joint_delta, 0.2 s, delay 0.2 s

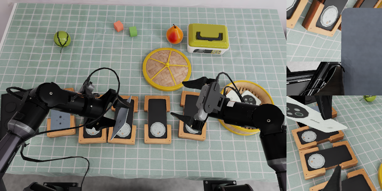R joints 5 64 -58 56 65 -79, 250 -117 300, 41 77 -49, 91 -38 17, 89. L joints -18 77 -63 -45 66 -36, 231 61 235, 5 -74 -68, 48 -58 66, 73. Camera 9 -4 872, 40 -1 -91, -1 -100 1

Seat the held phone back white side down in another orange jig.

R455569462410498678501 L480509524693414527489
